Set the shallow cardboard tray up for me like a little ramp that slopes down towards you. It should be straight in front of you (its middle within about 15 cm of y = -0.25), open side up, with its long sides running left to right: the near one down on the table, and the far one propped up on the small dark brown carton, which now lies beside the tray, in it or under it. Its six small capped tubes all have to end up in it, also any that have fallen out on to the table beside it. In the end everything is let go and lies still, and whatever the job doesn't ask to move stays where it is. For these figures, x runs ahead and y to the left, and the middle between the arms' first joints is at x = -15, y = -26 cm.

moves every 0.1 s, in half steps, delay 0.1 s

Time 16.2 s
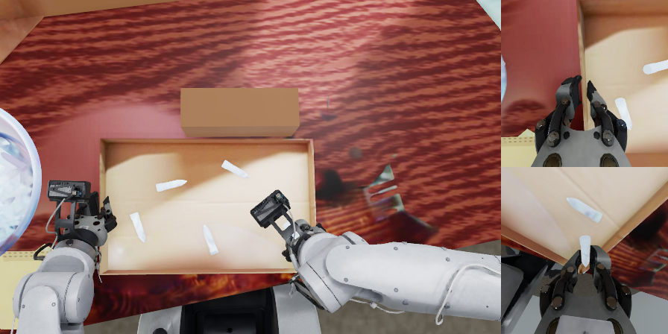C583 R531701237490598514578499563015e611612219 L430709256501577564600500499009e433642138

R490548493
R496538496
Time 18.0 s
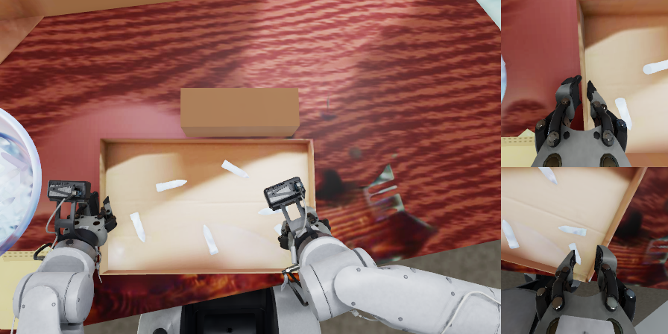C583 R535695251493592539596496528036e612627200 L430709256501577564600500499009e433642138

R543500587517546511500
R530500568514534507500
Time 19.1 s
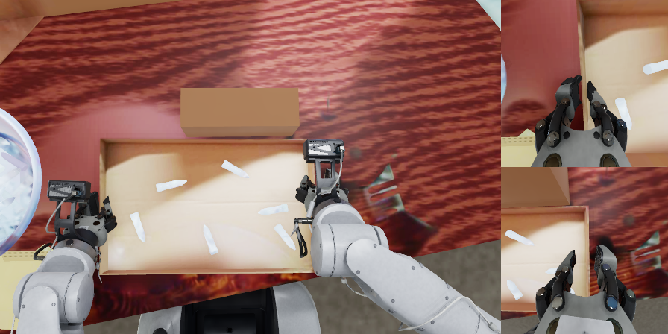C583 R542699267499586551600500502036e605639187 L430709256501577564600500499009e433642138

R500558500e460536459
R498548498e459536457
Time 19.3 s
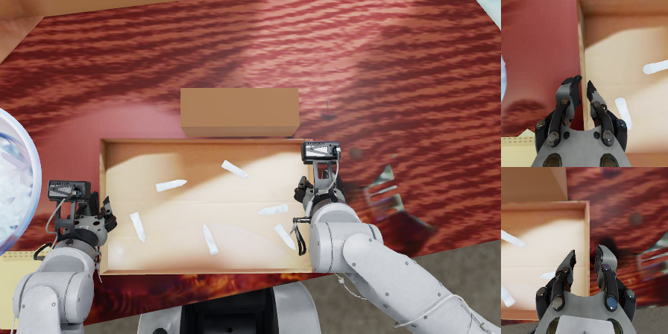C583 R543704268499586552600499503036e602642184 L430709256501577564600500499009e433642138

R497542492
R496522496498500500464
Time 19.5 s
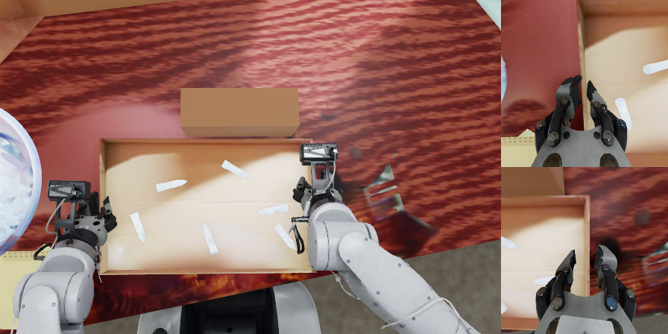C583 R543709267499586550600500502036e599644181 L430709256501577564600500499009e433642138

R498506500500500500464
R496498502500500500477e492504496
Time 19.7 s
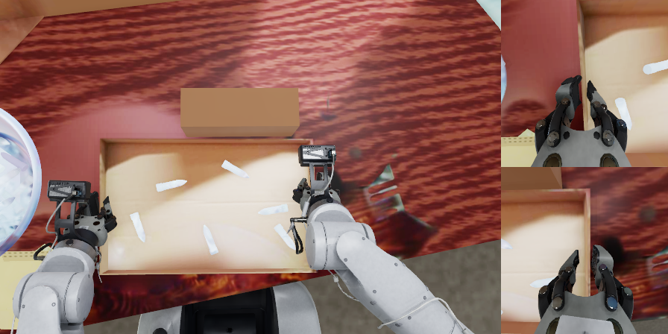C583 R543710267500587550600499502009e598645181 L429709256500577564600500499009e433642138

R492498500500500502493
R492498500500500502493
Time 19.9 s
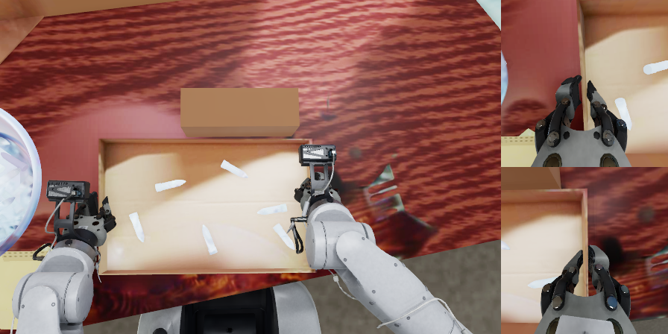C583 R543710267500587550600499501009e598645180 L429709255500577564600500499009e433642138

R494498500500498502493
R492490500506498502493 L504492498506500498492
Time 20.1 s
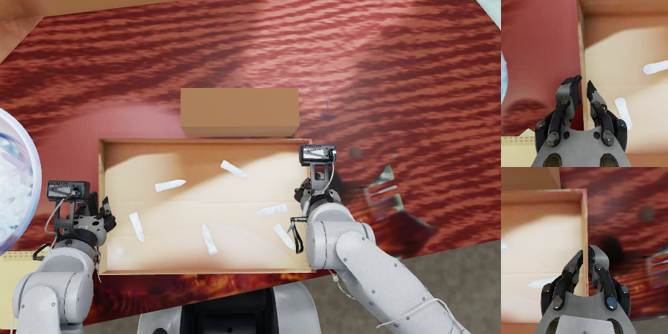C583 R543710267500587550600499502008e598645180 L429709255500577564600500499009e433642138

R492480500510500501493 L504484498510500499492
R492462494520500501493 L502470494520500499492
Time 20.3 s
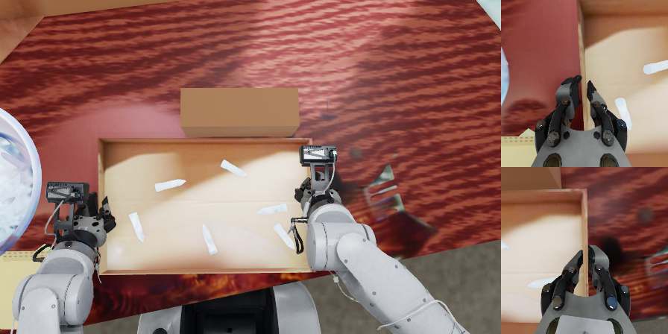C583 R543708267500585553600499501008e598645178 L429708255500575567600500500009e433641136

R493446492528498502493e496500434 L502458494528500500492
R493442480532498502493e491498413 L503454484530500500492
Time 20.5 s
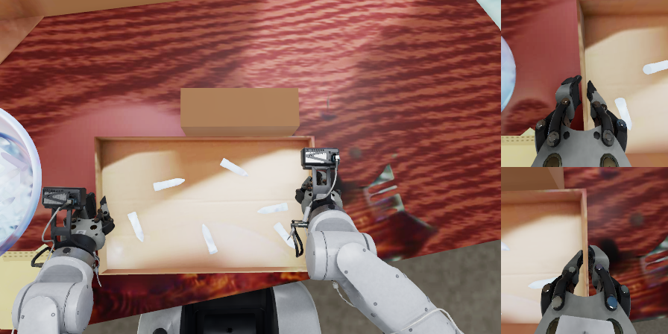C583 R543702267500579562600498502009e598645173 L429703255500567574600500500009e434638132

R492440473534500504493 L501450480534500502492
R492442469532498504493 L501454476532500502492
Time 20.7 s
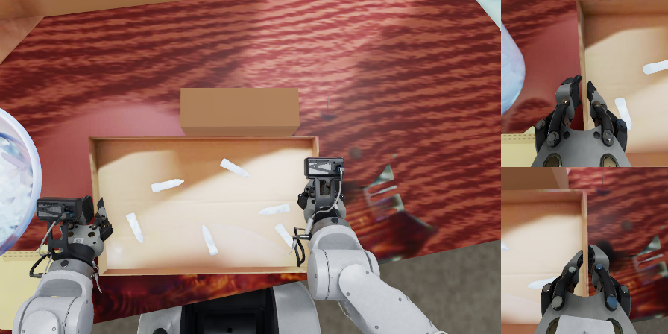C583 R543697266500572569600499501009e598644167 L429699254500559581600500500009e434635128

R492446467530498504493e491482415 L502458474530500500492
R492456469524498501493e479486419 L501466478526500500492
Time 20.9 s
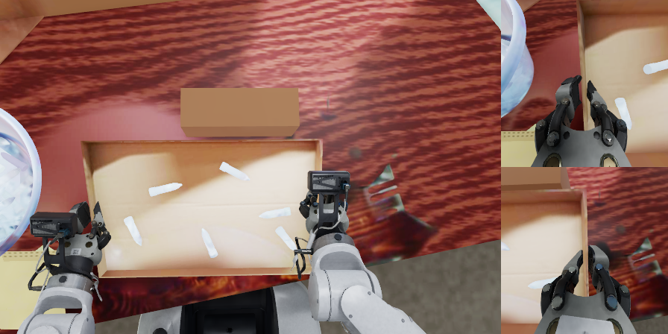C583 R543689264499560580600498502009e598642158 L429692252500546589600501500009e435631123

R492470469518500503493 L501476480520500501492
R493484482510500503493 L503488490510502501492
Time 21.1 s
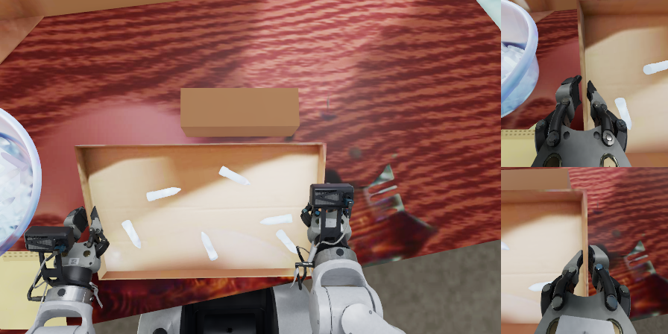C583 R543686261500554584600499501009e597641152 L429690250500539592600501500009e436629121

R493496492 L502498496
R492496500
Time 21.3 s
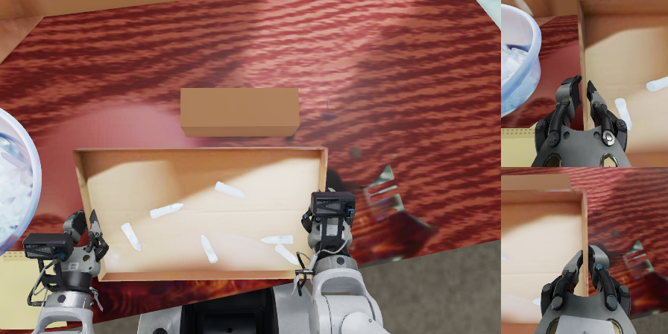C583 R543686260500554584600499501009e597640150 L429690249500539592600501500009e436628121

R492496500
R492496500
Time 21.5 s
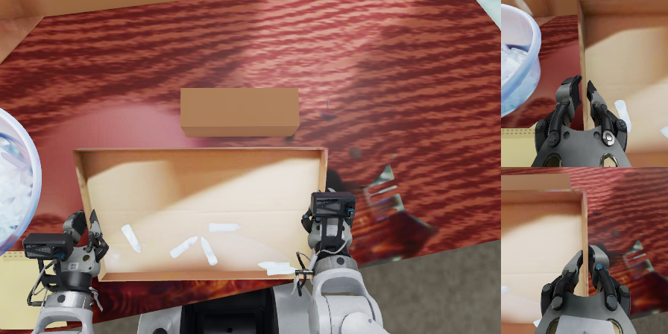C583 R543686260500554584600499501009e597640150 L429690249500539592600501500009e436628121

R492496500
R492496500
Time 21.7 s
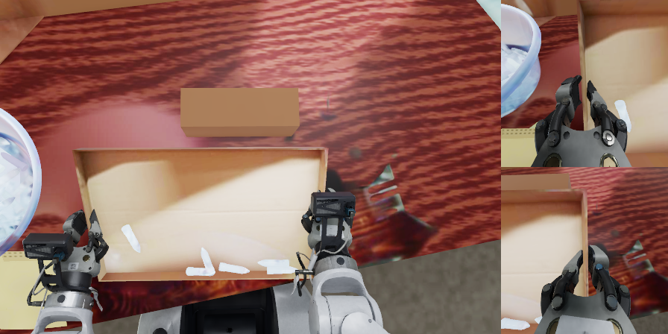C583 R543686260500554584600499501009e597640150 L429690249500539592600501500009e436628121

R492496500
R492498500
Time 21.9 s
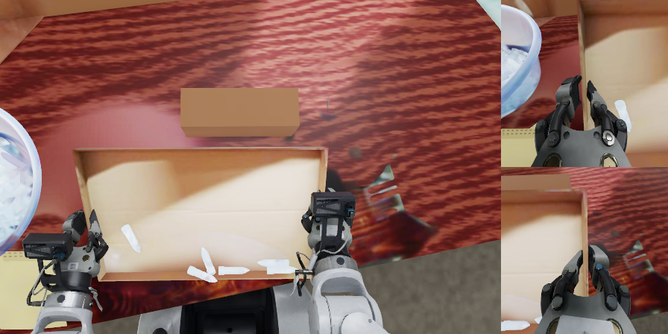C583 R543686260500554584600499501009e597640150 L429690249500539592600501500009e436628121

R492498500
R492498500
R492498500
R492498500
R496498506 L506500506
R499498514 L509500515
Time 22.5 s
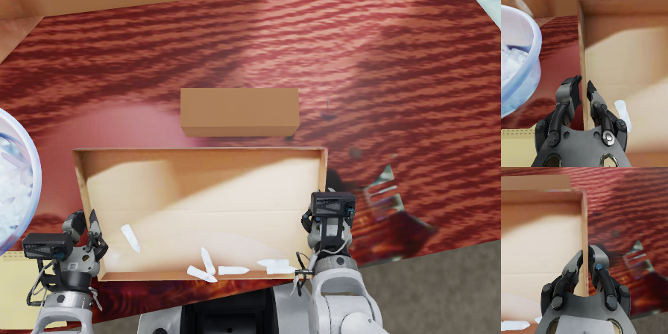C583 R543686260500553585600499501009e597640150 L429689249500538592600501500009e436628121

R508498529 L516500527
R514498539e482512503 L522500537
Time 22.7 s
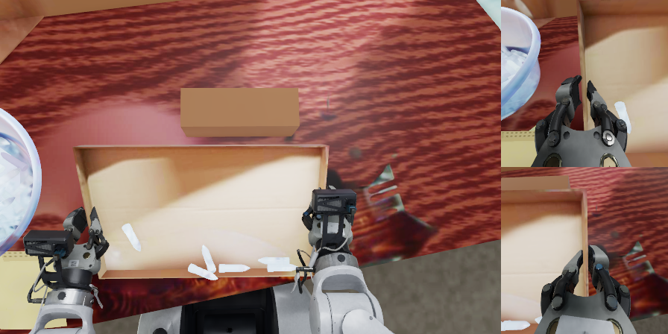C583 R544686263500554584600499501009e596641151 L430690252500539592600501500009e436630122

R517496547e480516507 L527500546
R519498547 L529500548
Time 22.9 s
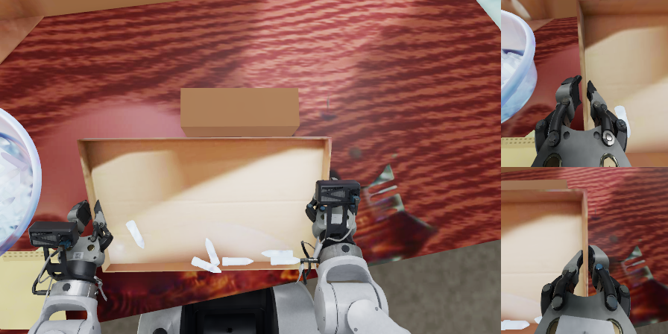C583 R547686267499554584600499502008e595642152 L433690256500539592600501499009e437632125

R519500549498498502493 L527502548500498500492
R517504549 L527506548498498500492
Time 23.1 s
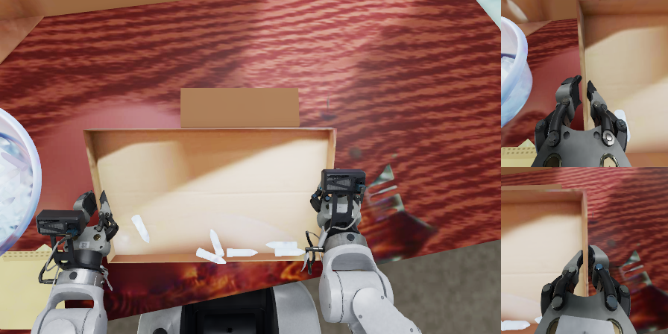C583 R549686272499554584600499502008e594644155 L435690261499539592600502500009e438635128

R513508543496498502493 L522510539496500498492
R508512533494498502493 L516512531494500498492
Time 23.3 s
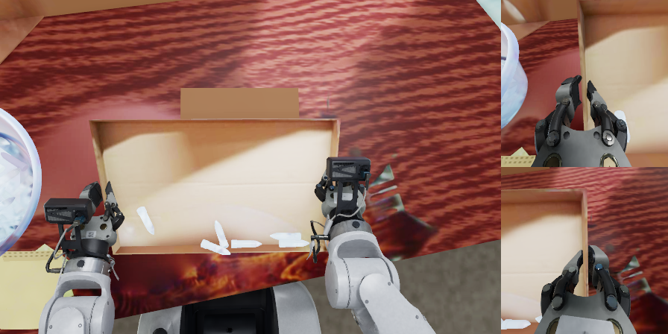C583 R551687276498556583600500502008e595645158 L437691265499540591600501500009e439638132

R501510520494498500493 L511510519494500500492
R497508510 L505508510
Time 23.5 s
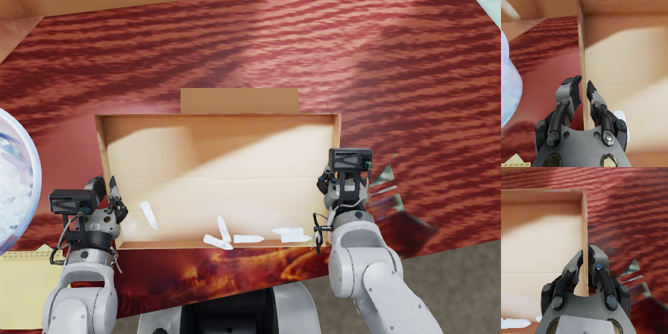C583 R552689278498558582600499502008e594645160 L438692267499543590600501500009e439639134

R494504504498500502529 L502504504498500500528
R492500502500500502529 L502502502498500500528
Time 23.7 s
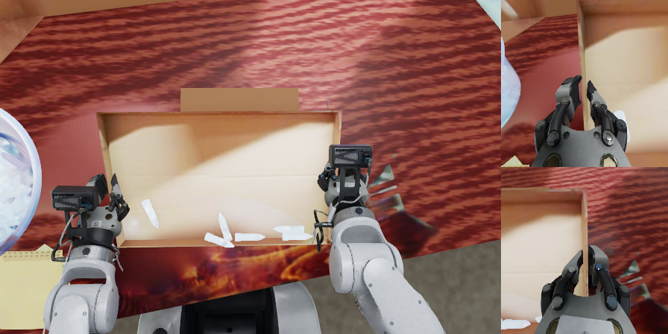C583 R551689279498558581600500502014e594646161 L438693267500543590600501500014e439640134

R496498502500500500522 L498498502500498500522
R500498502500500500506 L492498502500498500505
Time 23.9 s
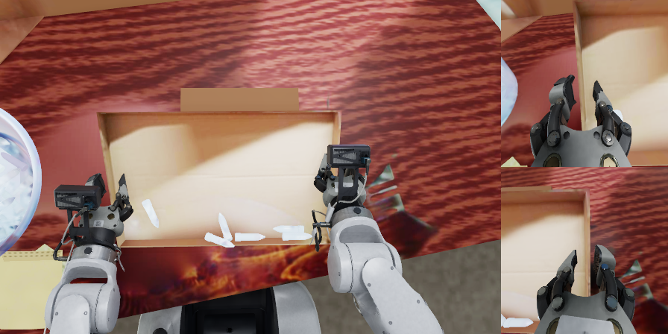C583 R551689279498558581600500503035e594646161 L439693267501544590600501499036e439640134

L492498502
L492500502
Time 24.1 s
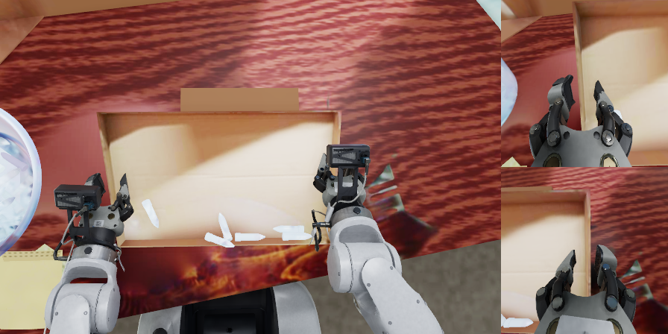C583 R551689279498558581600500503036e594646161 L439692267501543590600500499036e439640134

L490500501
L490500501
L490500501
L490500501
L492500502
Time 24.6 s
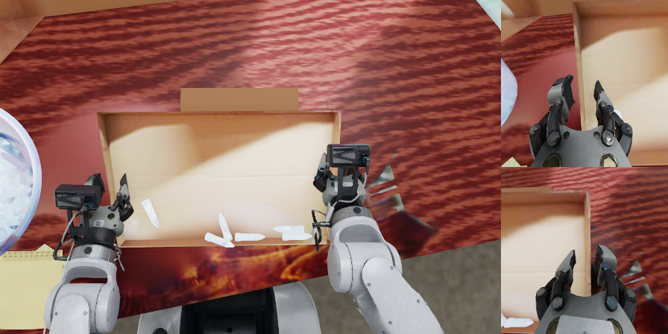C583 R551689279498558581600500503036e594646161 L439692267501543590600500499036e439640134

L494502500
hold
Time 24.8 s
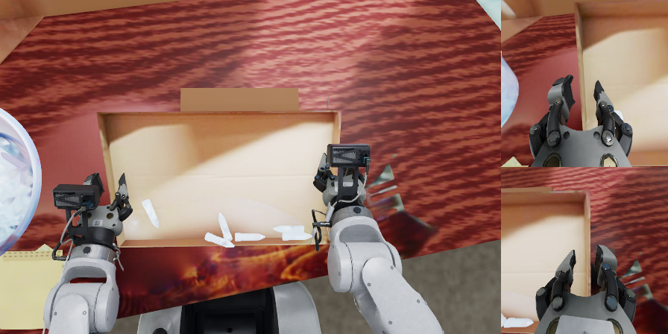C583 R551689279498558581600500503036e594646161 L439692267500543590600501499036e439640134

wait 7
R501476488494496500500 L499480490
R499452476490494497500 L497462478
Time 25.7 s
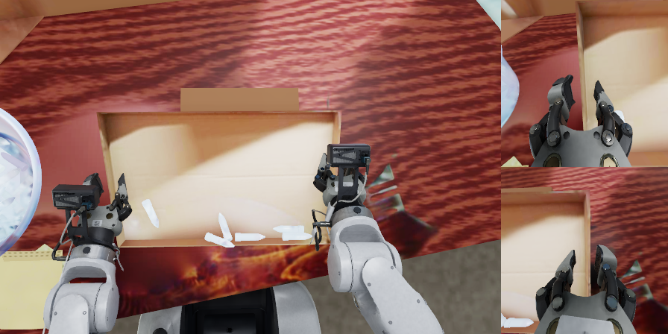C583 R551688278497561579600500504036e595645162 L438691266500544590600501500036e439639133

R480440467488490497500 L484434473
R459448455482486497500 L470418472
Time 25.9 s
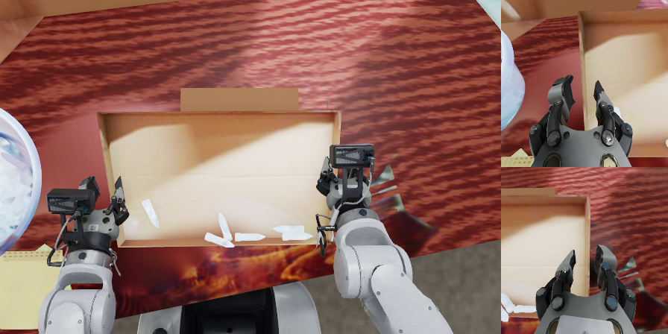C583 R550684275496563577600500505036e597644162 L438687264500544590600500500036e439637131

R423478451480484497500 L455412485
R395506449480484497500 L446420495
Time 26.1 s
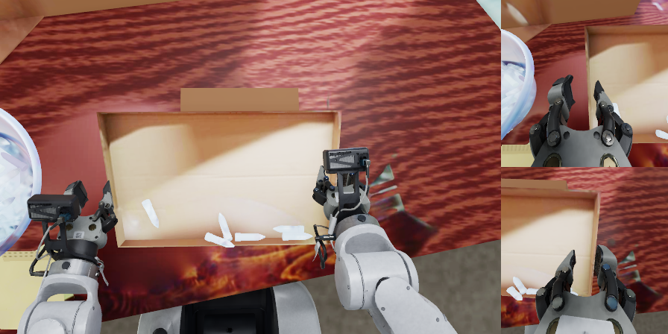C583 R544680269494570571599498511036e598644166 L433677262500544590600500500036e437634127

R373524444476484499500 L454438501
R369524446476484501500 L466456502
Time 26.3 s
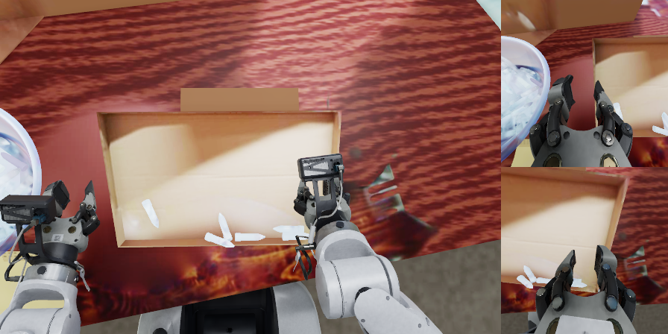C583 R532683263491577564599497517036e594647170 L428670262500544590600500500036e435633126

R369524446478484501500e408542526 L486478501
R369524446478484499500e397538520 L496492500
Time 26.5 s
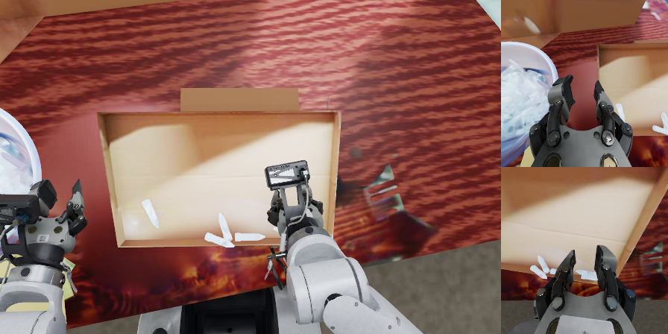C583 R520685257489582557597498522036e586651173 L426668262499543590600501500036e434633126

R371526444476486501500
R377522448478486501500
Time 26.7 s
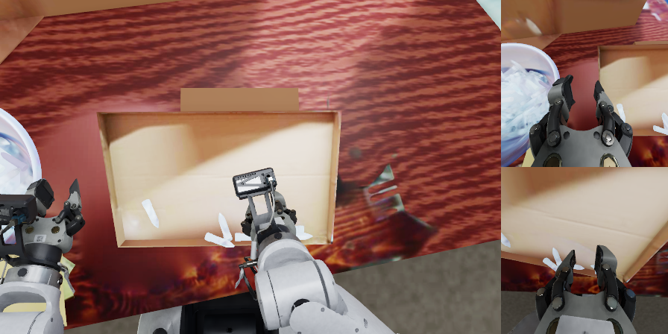C583 R508688251487587548596499527036e576654176 L426668262499544590600501500036e434633126

R406516462484488501500
R431510474488492501500e395506445
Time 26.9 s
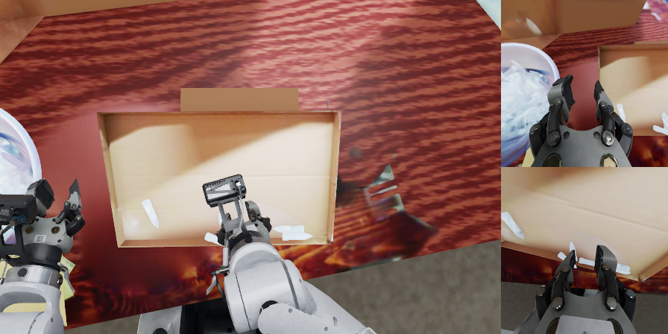C583 R498690248485589543595500532036e567655175 L426668262500544590600501500036e434633126

R463508482492498502500e427500449
R479506485494502504500
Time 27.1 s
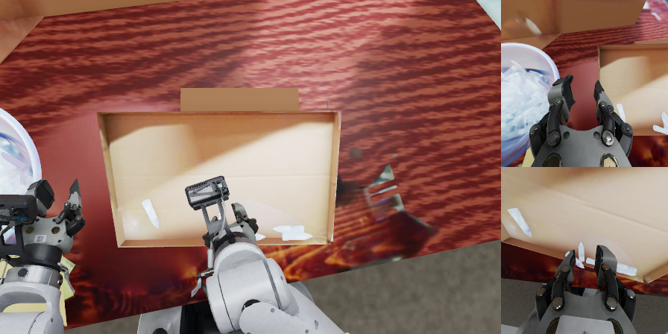C583 R495691246485590541594501533036e561656172 L426668262500544590600501500036e434633126

hold
hold
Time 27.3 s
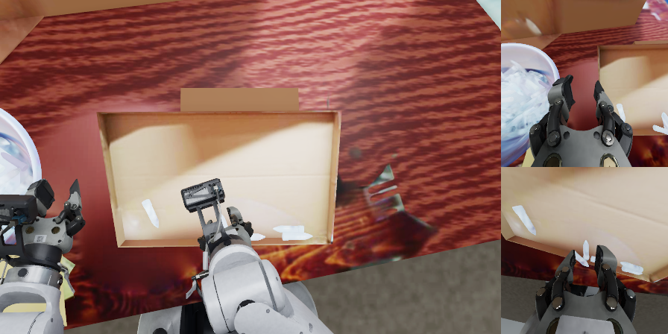C583 R494691245485591539595502533036e559656170 L426668262500544590600501500036e434633126

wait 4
R500518498
R500538498
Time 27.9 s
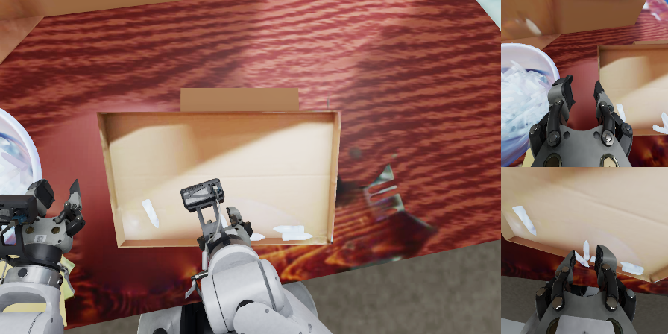C583 R493692246484590540595502533036e559656170 L426668262500544590600501500036e434633126

R504552494
R506552496e497498476
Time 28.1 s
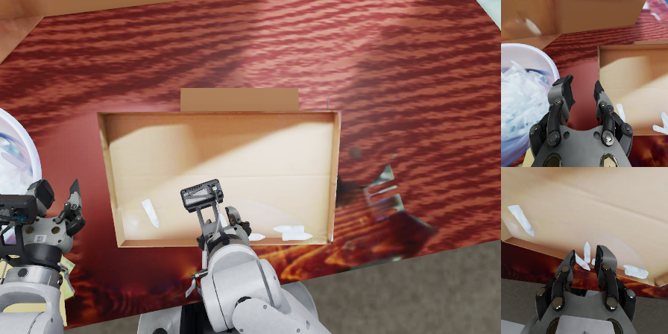C583 R493697245484590540594502533036e559656168 L426668262500544590600501500036e434633126

R506540496e491496475
R500528494
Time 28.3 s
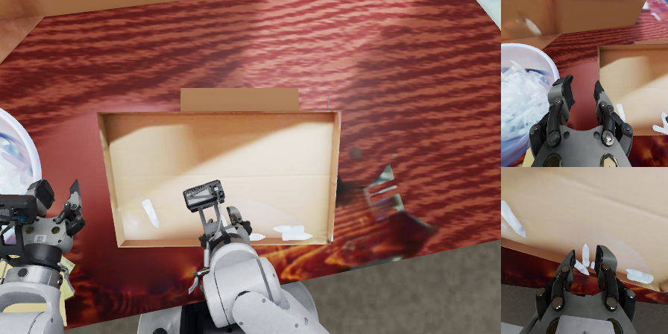C583 R494700246485590540594502533036e559655167 L426668262500544590600501500036e434633126

R498522498
R500520498
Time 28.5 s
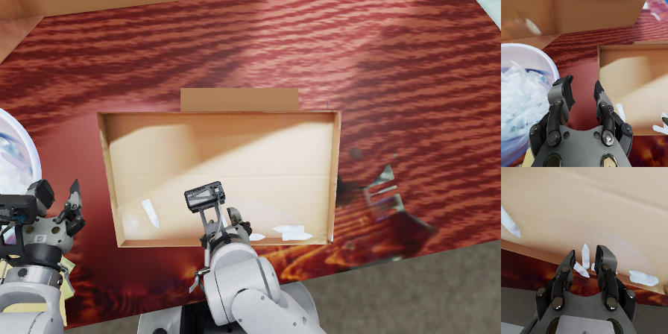C583 R493703245485590540595502533036e558655166 L426668262500544590600501500036e434633126

R500512498500500500464
R500504498500498500464
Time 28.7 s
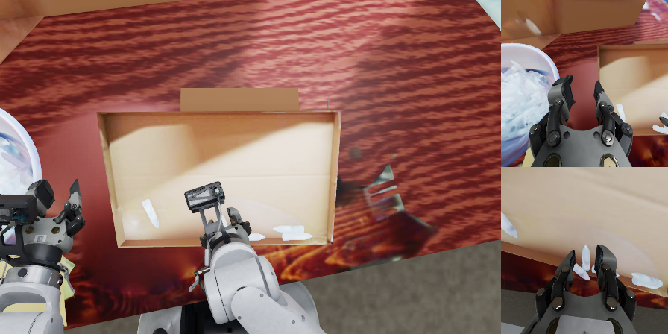C583 R493704245485590540595502532030e558655165 L426668262500544590600501500036e434633126

R500502498500498500478
R502502500500500500488
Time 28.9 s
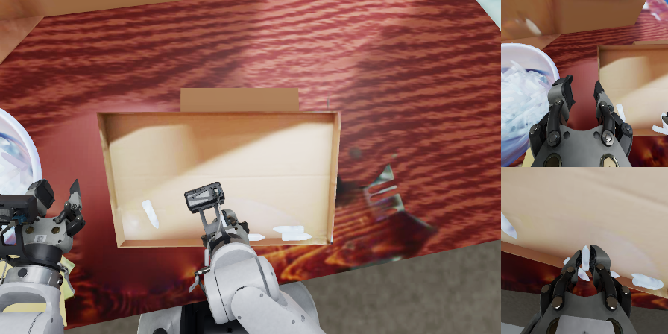C583 R493705245484590540594502533014e558655165 L426668262500544590600501500036e434633126

R502502500500500500488
R502500500500500500488
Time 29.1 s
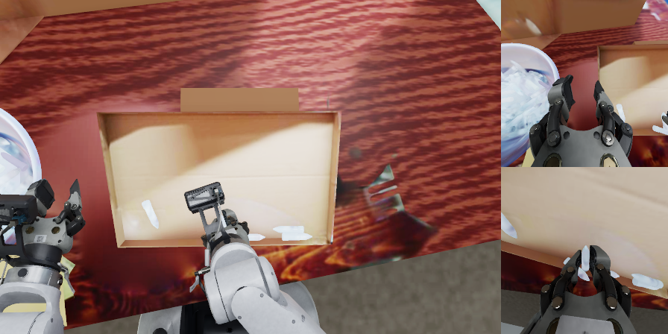C583 R493705245484590540594502533014e558655165 L426668262500544590600501500036e434633126

R499496510
R495492520
R492486528e473500512
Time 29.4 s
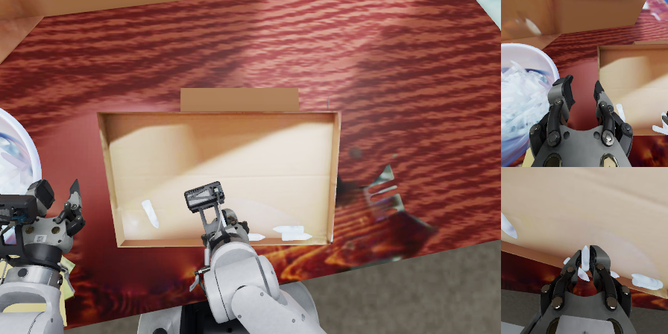C583 R493704247484590540594502533014e557655166 L426668262500544590600501500036e434633126

R490486527e469500512
R491488523
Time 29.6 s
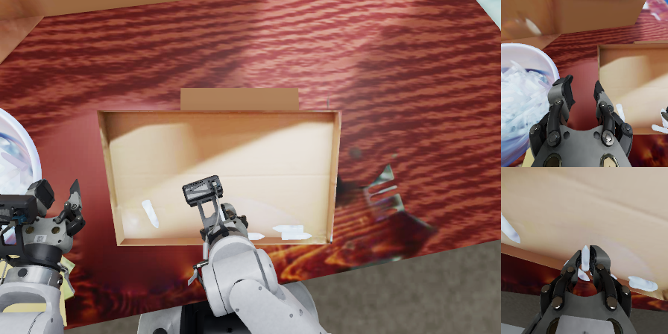C583 R492703249484590540594502533014e556655167 L426668262500544590600501500036e434633126

R493488524
R495492516
